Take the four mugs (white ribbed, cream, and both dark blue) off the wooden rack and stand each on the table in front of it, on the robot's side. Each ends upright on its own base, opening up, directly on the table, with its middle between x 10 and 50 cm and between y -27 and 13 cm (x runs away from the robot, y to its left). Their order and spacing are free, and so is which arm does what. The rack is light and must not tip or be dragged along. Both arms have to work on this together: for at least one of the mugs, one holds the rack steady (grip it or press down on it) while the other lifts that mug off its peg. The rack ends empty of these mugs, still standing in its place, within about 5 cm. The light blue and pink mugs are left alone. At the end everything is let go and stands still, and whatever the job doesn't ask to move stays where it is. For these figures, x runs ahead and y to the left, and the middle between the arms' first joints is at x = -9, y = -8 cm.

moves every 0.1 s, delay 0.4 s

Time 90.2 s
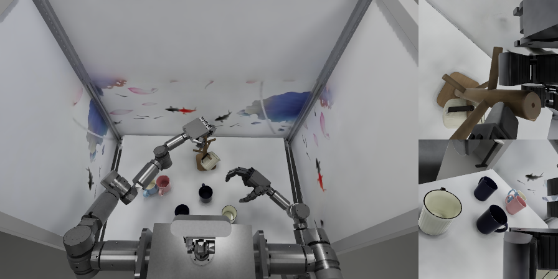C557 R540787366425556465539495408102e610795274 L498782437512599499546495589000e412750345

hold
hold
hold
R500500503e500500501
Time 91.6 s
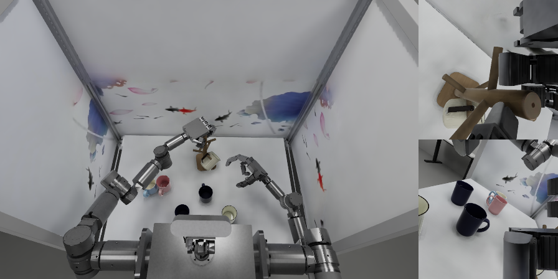C557 R537792389413537466529481406102e606794290 L498782437512599499546495589000e412750345

R483531541485508500500e487487535
R484535537486508497500e487485534
R486533532486508497500e487484532
R489532526487507495500e488483529
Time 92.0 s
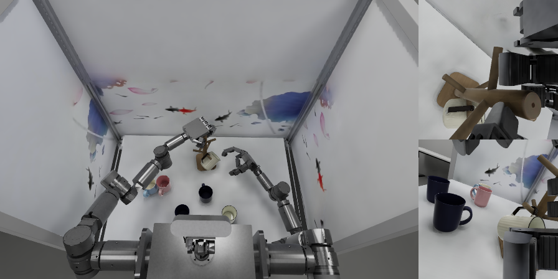C557 R530804409408525470519462410102e601791304 L498782437512599499546495589000e412750345

R492530521487506495500e489483527
R496527517489506494500e490483523
R499522513491505494500e492486519
R500518509494504494500e494488515
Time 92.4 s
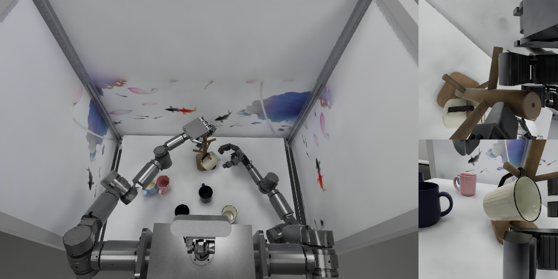C557 R525819422406526476506443418102e596784317 L498782437512599499546495589000e412750345

R501513506495503496500e495491510
R501508503498502497500e497494506
R500501502e499498502
hold
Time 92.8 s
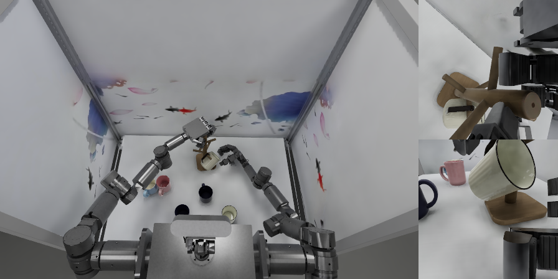C557 R524829428407529478496433426102e592779325 L498782437512599499546495589000e412750345

hold
hold
hold
R495498498499500499500
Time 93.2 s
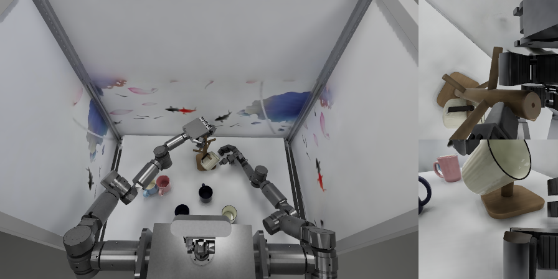C557 R524831429407532480492431428102e591777328 L498782437512599499546495589000e412750345

R490496497
R489496496500500499500
R490496496500500498500
R491497496
R494498498
R494499499
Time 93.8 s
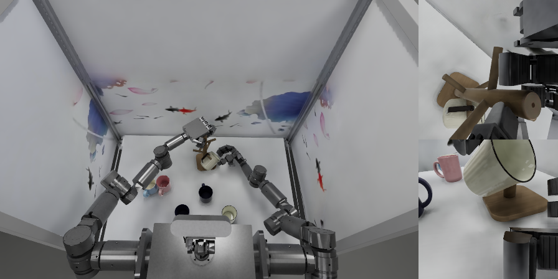C557 R521830428408533480491431428102e592776328 L498782437512599499546495589000e412750345

R493499499
R492499499
R493500499
R494500499
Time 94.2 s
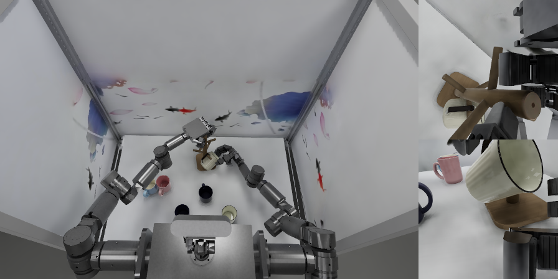C557 R518829427408534480490431428102e592776328 L498782437512599499546495589000e412750345

R495500499
R495499499
R496500499
R496500499
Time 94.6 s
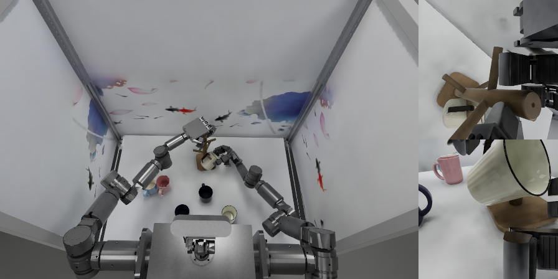C557 R515829427408534479490431429102e590776328 L498782437512599499546495589000e412750345

R496500499
R497499500
R497499500
R497500500
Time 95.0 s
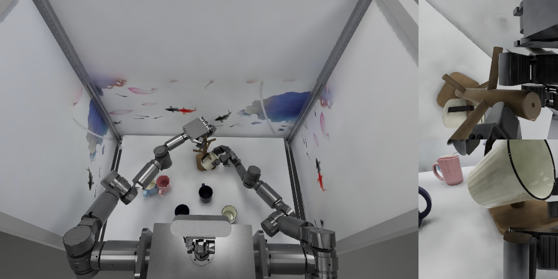C557 R513828426408534480490431428102e588776328 L498782437512599499546495589000e412750345

R498500500
R498500499
R497500499
R497500500
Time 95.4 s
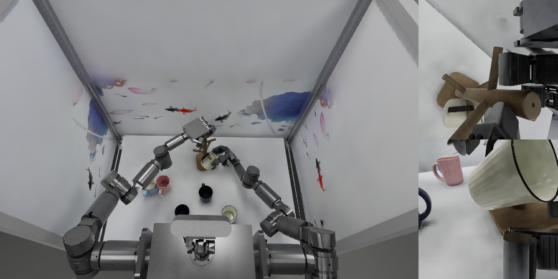C557 R512829426408534480490431429102e587776328 L498782437512599499546495589000e412750345

R497499500
hold
R498500499
R498500499
